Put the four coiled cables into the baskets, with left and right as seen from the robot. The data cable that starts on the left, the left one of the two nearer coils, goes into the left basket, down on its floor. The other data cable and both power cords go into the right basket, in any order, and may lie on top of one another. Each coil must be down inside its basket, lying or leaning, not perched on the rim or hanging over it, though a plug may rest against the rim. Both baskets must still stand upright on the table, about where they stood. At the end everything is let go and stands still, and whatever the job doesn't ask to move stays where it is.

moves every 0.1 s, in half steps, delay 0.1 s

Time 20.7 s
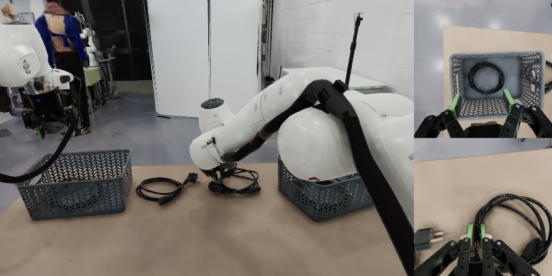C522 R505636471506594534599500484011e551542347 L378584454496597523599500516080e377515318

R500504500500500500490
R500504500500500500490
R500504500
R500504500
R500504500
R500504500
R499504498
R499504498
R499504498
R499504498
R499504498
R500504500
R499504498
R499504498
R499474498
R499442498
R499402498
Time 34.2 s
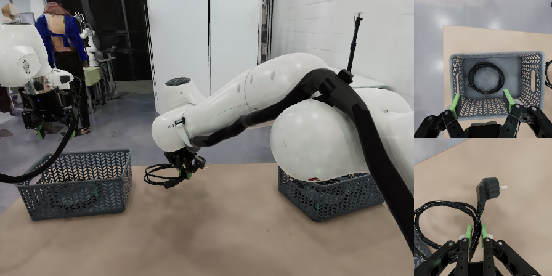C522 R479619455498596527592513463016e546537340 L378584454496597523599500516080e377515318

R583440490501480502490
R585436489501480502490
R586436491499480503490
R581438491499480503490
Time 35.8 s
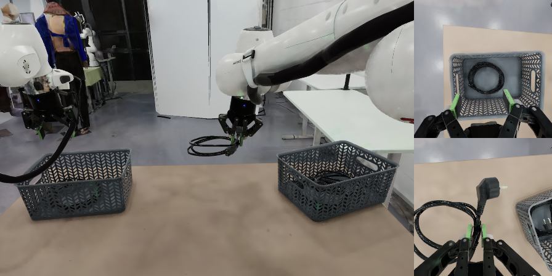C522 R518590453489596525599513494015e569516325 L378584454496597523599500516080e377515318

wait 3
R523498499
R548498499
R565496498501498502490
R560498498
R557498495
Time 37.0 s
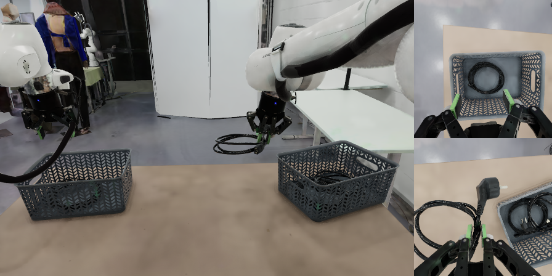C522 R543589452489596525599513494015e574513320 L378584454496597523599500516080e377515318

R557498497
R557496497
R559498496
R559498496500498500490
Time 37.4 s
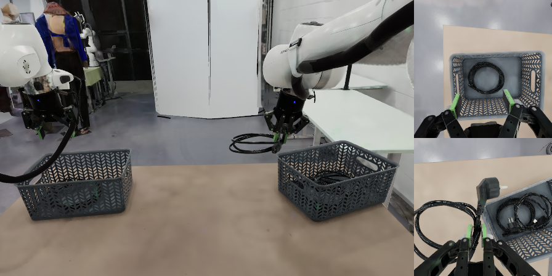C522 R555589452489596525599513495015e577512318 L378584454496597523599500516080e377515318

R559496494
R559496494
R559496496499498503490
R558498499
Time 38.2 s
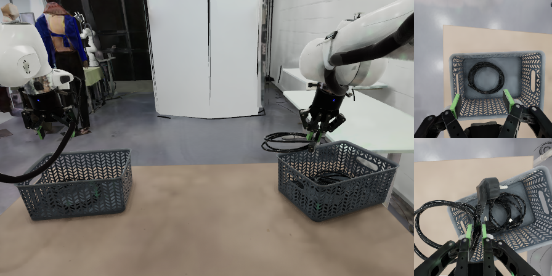C522 R579588451488596525599513496015e581511316 L378584454496597523599500516080e377515318

R558502499
R556510499
R556514499
R550526500
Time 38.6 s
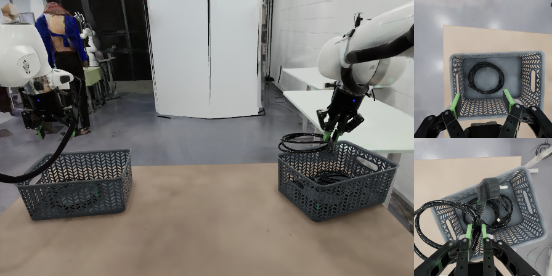C522 R592589450488596525599513497015e584511316 L378584454496597523599500516080e377515318

R546534502
R536546502
R531552502
R520556502
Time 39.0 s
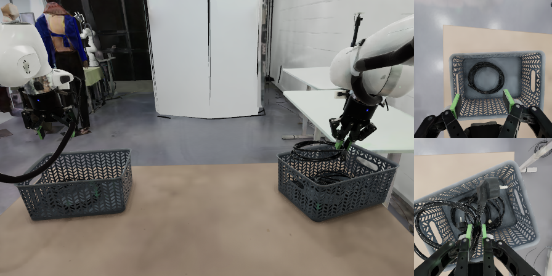C522 R601597450488596524599513497015e586512319 L378584454496597523599500516080e377515318

R514558503
R505560502
R503560501
R501560502
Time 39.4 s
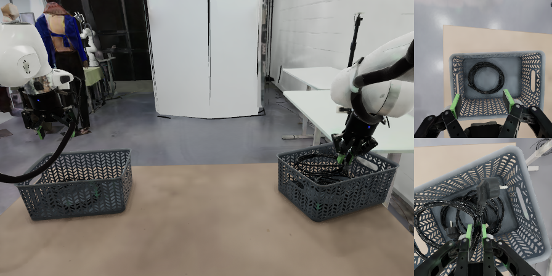C522 R604611450488596524599513497015e587514323 L378584454496597523599500516080e377515318

R499560503
R497550503
R499540503
R499520503501498502539
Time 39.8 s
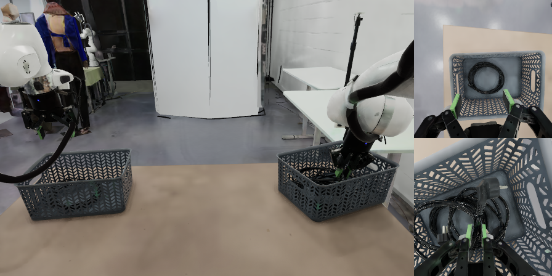C522 R604621450488596524599513497015e587516326 L378584454496597523599500516080e377515318

R499508503501498502539
R501500502500500500538
R501502502500500500530
R499474503500500500522
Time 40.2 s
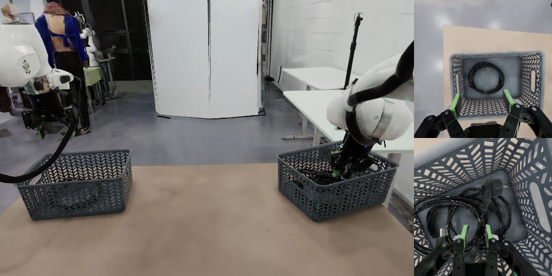C522 R604622450488596525599513497041e587516326 L378584454496597523599500516080e377515318

R498448501500500500513
R499416498498500501532
R502408495498500501526
R502408499498500501525
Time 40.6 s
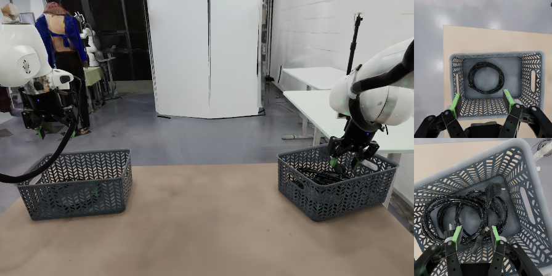C522 R604610450487596525599514498060e587514322 L378584454496597523599500516080e377515318

R501412497497500499516
R499432498497500499508
R502452499
R502482499
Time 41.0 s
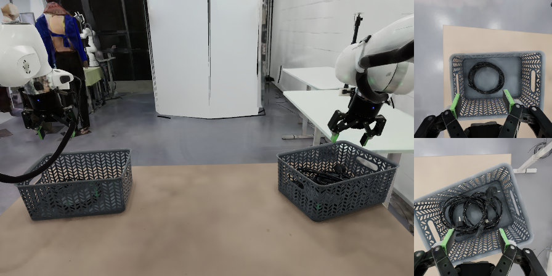C522 R604592450487596525599514498081e586512318 L378584454496597523599500516080e377515318

R502496499
hold
hold
hold
hold
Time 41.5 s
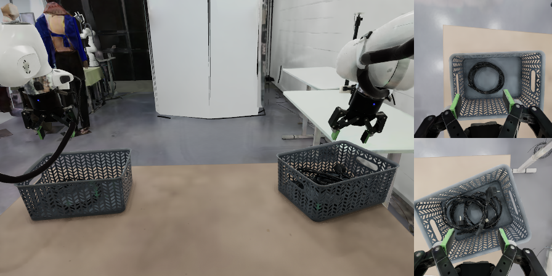C522 R604591450487596525599514498081e586512318 L378584454496597523599500516080e377515318

hold
hold
hold
hold
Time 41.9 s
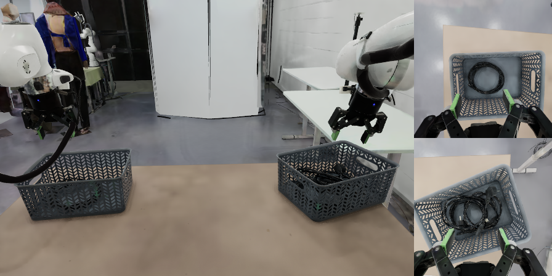C522 R604591450488596524599513498081e586512318 L378584454496597523599500516080e377515318

hold
hold
hold
hold
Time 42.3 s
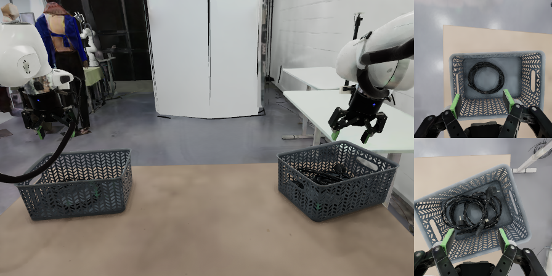C522 R604591450488596524599513498081e586512318 L378584454496597523599500516080e377515318

hold
hold
hold
hold
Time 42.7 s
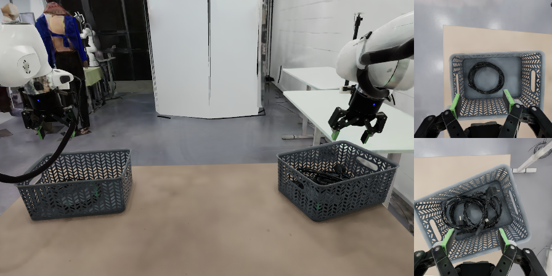C522 R604591450488596524599513498081e586512318 L378584454496597523599500516080e377515318

done
